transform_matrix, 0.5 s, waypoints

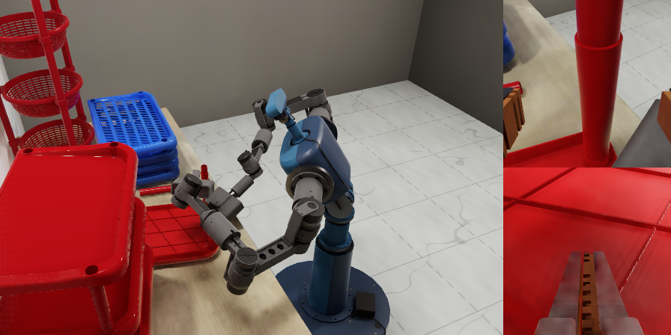R 505 213 44, 56 74 -37, 80 -60 1, 0. L 533 138 187, 6 -92 -39, -100 -5 -3, 56. Base. Camera 80 1516 1232, 15 -81 -56, -98 -18 0
right matrix: 0.219 0.799 0.560 0.505 0.301 -0.601 0.740 0.213 0.928 0.006 -0.372 0.044; gripper: 0.000
left matrix: -0.003 -0.998 0.058 0.533 -0.386 -0.052 -0.921 0.138 0.923 -0.025 -0.385 0.187; gripper: 0.056
base: 0.000 0.000 0.000

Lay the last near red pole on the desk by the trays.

right matrix: 0.218 0.799 0.561 0.505 0.301 -0.602 0.740 0.213 0.928 0.008 -0.371 0.044
left matrix: 0.018 -0.998 0.058 0.534 -0.371 -0.060 -0.927 0.100 0.928 -0.004 -0.372 0.170; gripper: 0.057
